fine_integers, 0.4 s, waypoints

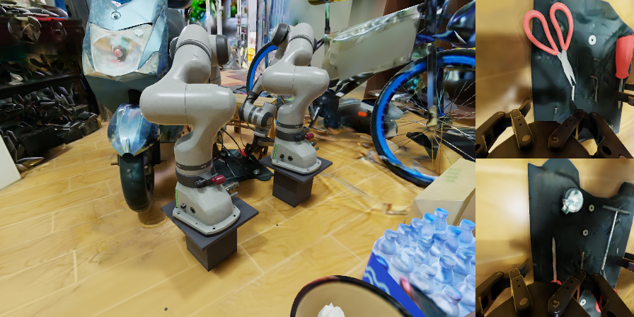R 315 -356 15, 9 28 -96, 27 92 29, 88. L 387 -154 14, -11 -27 -96, -37 -88 29, 88. Camera -575 591 727, 65 -60 -47, -68 -73 0
31498,-35631,1481,4366,30287,4533,8780,38687,-15435,1351,27965,-5595,-851,8820

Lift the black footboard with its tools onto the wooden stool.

31659,-35162,1525,4370,30291,4534,8789,38496,-15770,1351,27965,-5584,-856,8820
